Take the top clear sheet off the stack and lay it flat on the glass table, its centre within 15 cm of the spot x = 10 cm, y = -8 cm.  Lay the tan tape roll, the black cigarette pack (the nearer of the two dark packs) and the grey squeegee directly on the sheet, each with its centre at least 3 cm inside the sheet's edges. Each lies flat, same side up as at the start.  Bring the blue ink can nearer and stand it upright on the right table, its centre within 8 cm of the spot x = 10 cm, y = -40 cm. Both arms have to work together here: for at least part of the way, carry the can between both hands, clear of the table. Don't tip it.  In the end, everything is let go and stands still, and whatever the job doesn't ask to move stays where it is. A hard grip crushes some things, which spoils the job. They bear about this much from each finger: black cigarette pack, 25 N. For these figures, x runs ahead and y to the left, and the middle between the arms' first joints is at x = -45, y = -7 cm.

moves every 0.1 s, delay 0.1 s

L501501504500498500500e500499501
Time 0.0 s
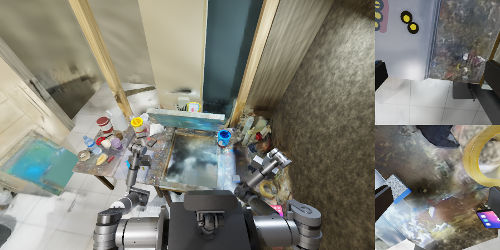C549 R621777365503600500573498432080e578757328 L410788387502600502600498499080e402765328

R503499500 L501504514501492501500e499497504
R503499500 L502509528502485502500e499494508
R502500500 L502512538504480503500e499491512
L501514543505477504500e499488514
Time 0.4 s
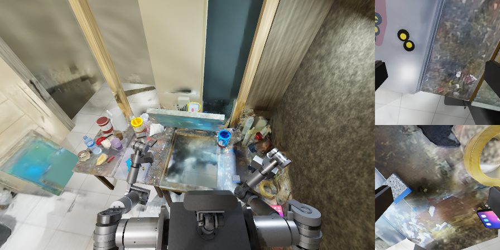C549 R620777365503600500573498432080e578757328 L412790393502600504599498510080e402763330

L500515544505476504500e499487515
L498514542505477504500e499486515
L495513537505479503500e499487513
L494510528505484503500e499490510
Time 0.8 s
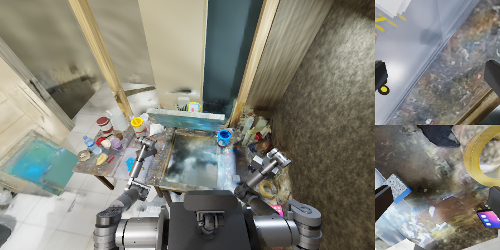C549 R620777365503600500573498432080e578757328 L413797414494599512588499548080e402758337

L495506516503490502500e499494506
L497502505501496501500e499497502
L498500501
L498500500
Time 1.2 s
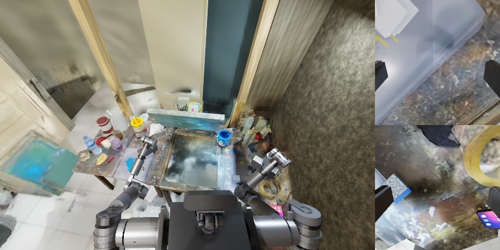C549 R620777365503600500573498432080e578757328 L412799421491599514581499558080e402755339

L498500499
L498500499
L498500499
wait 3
L498506500500500500460
L498512501500500500460
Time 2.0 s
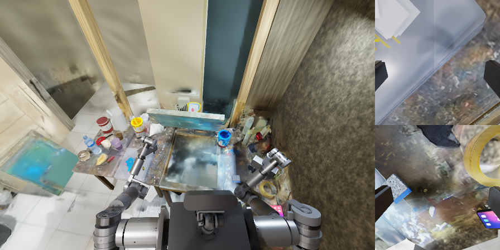C549 R620777365503600500573498432080e578757328 L412799421491598515581499558070e402755339

L498511500500500500469
L499511499499500500485
L499513500499500500494
L500510500
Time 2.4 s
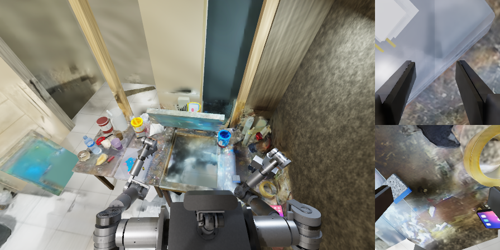C549 R620777365503600500573498432080e578757328 L411804421491599514581499559032e401756338

L500505499500501500469
L500501500500501500469
L499500500500500500489
L500500500500500500492
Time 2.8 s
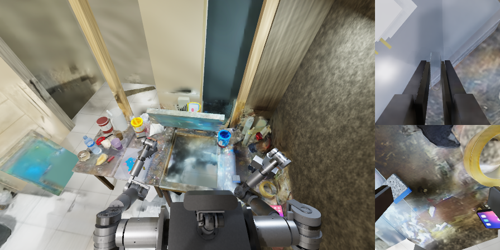C549 R620777365503600500573498432080e578757328 L411806421491599514581499558008e401757337

L500500500500500500492
L500500500500500500492
L505489501501500498492
L510479502503500496492
L515476505505500495492
L518477505505500494492
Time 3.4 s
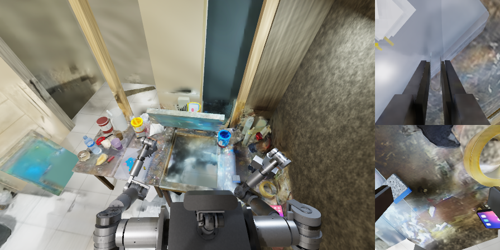C549 R620777365503600500573498432080e578757328 L413801421493598517581496558008e401757338

L511487503503500496492
L503496501
hold
hold
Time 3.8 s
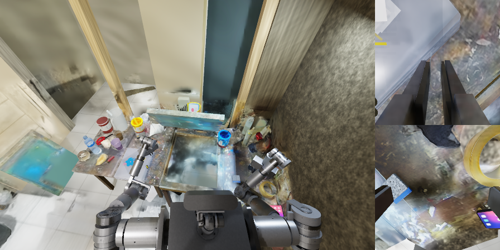C549 R620777365503600500573498432080e578757328 L416796423498598520581490558008e403757338

L517504503500504498492e505499502
L562514507500516494492e517498506
L617524505499530488492e532495510
L660526492499538484492e544492512
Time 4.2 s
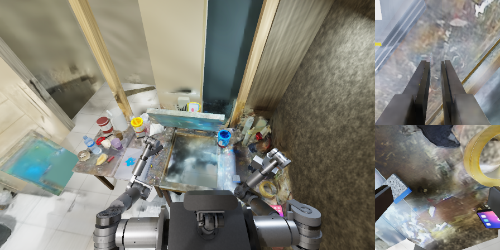C549 R620777365503600500573498432080e578757328 L435800424509598520589483543008e407756339

L603514490500523490492e530494507
L610510477500524489492e534492506
L658512458501535482492e548486509
L606505466500523488492e535490505
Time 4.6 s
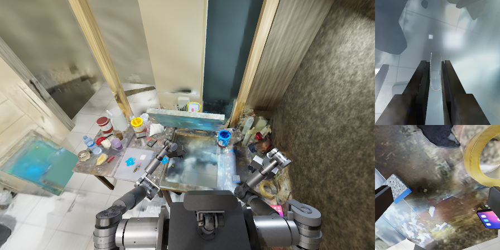C549 R620777365503600500573498432080e578757328 L481807420531594513594467508008e420753343

L590501463500519490492e533489504
L612500451501523486492e541484504
L603496448502520488492e540485501
L558496468501511493492e524491500
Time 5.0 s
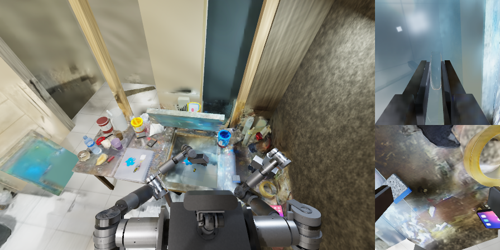C549 R620777365503600500573498432080e578757328 L536808399555584497580447472008e438748345

L521498488500504497492e509496500
L504499498
hold
hold
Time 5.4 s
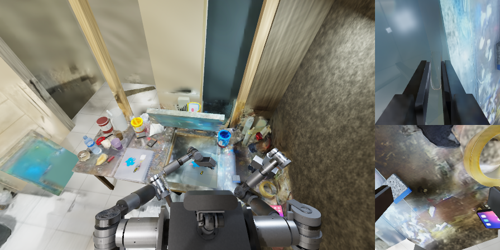C549 R621777365503600500573498432080e578757328 L546807393558581493575443466008e443745345

hold
L500501500500500500514
L500500500500500500514
L500500500500500500506
hold
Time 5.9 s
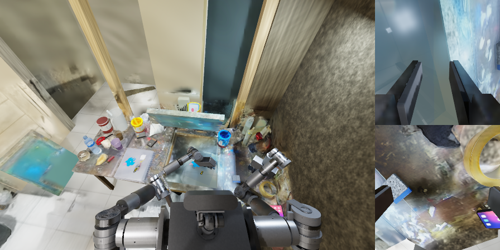C549 R621777365503600500573498432080e578757328 L546807393558581493575443466022e443745345

hold
hold
L498488503501500501505
L497475507502500502505
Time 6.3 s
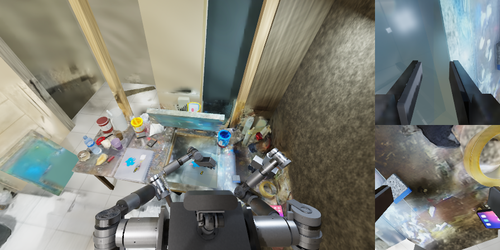C549 R621777365503600500573498432080e578757328 L546807393558581493575444466023e443745345

L493472518506500503520
L489474527509501504518
L488476530510501505523e493478516
L488475531510500505518e494477516
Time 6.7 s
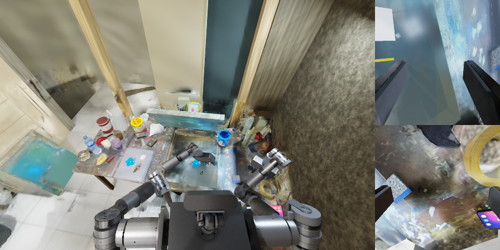C549 R621777365503600500573498432080e578757328 L543798399554584499578449462045e442741348

L487477529509500505519
L489480525508500504515
L494488514504500502500
L498496505
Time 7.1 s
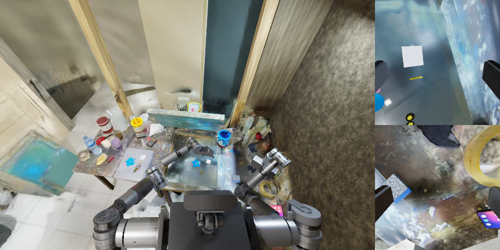C549 R621777365503600500573498432080e578757328 L538788412548587510581461456078e440732354

hold
hold
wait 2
L495502503e497501500
L482506513502500500500e489502502
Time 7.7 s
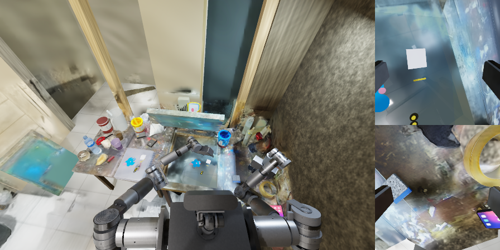C549 R621777365503600500573498432080e578757328 L538788413548587511581462455078e439732354

L463512527503500501500e479504503
L443517539504500502500e470505504
L426520547505499502500e461505504
L410521552506499503500e454505503
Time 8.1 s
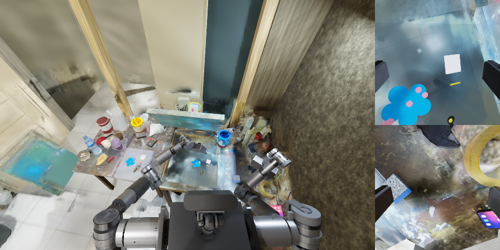C549 R621777365503600500573498432080e578757328 L521792425547587515580465452078e430733355

L397520553508499504500e450504501
L387517551509499504500e446503498
L378514548509498505500e444501496
L375509543510497506500e446498494
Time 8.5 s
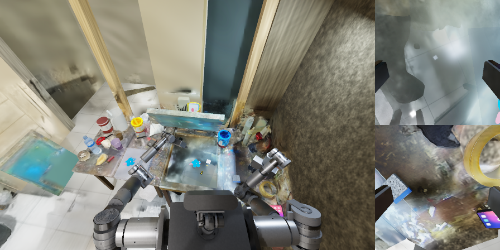C549 R621777365503600500573498432080e578757328 L484799444543587525581474447078e412734356

L377504535510498507500e448496491
L383500527509498507500e453494490
L396496520508498506500e459494490
L414494513507498506500e467494491
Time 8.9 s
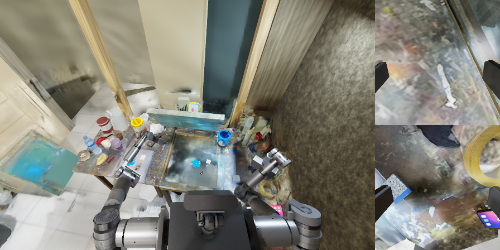C549 R621777365503600500573498432080e578757328 L430801460534585539583492445078e390733352

L434494508505498505500e475495492
L460497504503499503500e486496496
L483499501e494498498
L496500500
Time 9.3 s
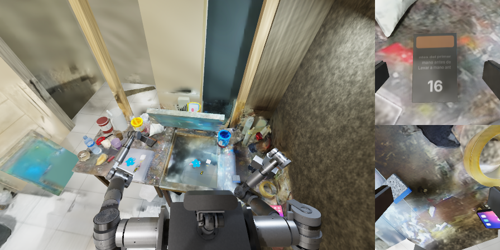C549 R621777365503600500573498432080e578757328 L406799464528585545585501447078e380732349

hold
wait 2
L501506500
L502512500500501500500
L503515500
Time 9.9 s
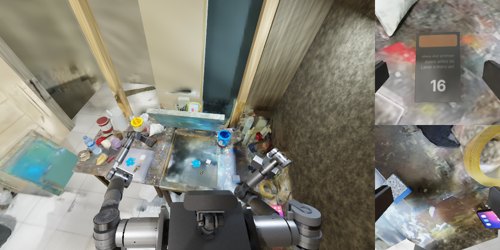C549 R621777365503600500573498432080e578757328 L406799464528584546585501447078e380732349

L502509500
L502509501499501500500
L502512502
L503511502
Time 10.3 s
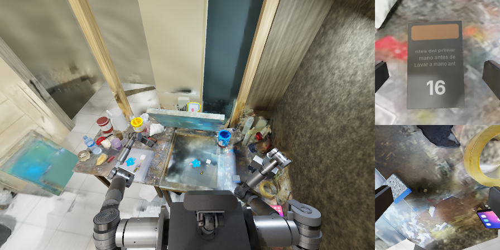C549 R621777365503600500573498432080e578757328 L407806464528585544584501445078e383732350

L503511502
L502511502
L502511502
L502506501
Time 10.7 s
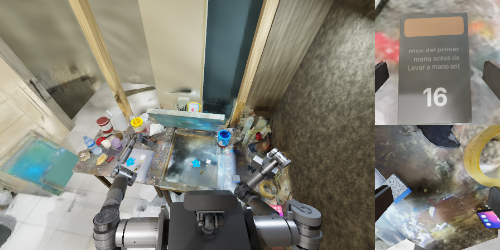C549 R621777365503600500573498432080e578757328 L407811465528585544584501445078e386731352

L502501500500500500495
L500500500500500500495
L500500500500500500493
L500500500500500500493
